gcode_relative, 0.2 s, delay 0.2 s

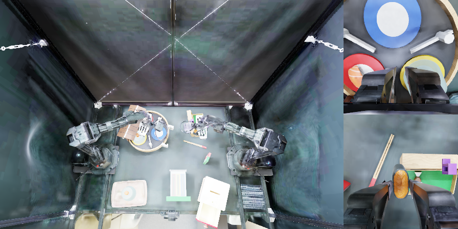R 165 -159 149, 5 15 -99, 99 13 7, 24. L 174 176 144, -1 3 -100, -97 24 2, 13. Camera -221 -1 1245, 42 1 -91, 1 -100 0

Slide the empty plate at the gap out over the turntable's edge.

T1 G91 G1 X6.1 Y-8.0 Z-11.9 A0.0 B0.0 C0.0 S12.7
T2 G91 G1 X-0.4 Y-1.6 Z-9.3 A0.2 B0.0 C0.0 S11.9
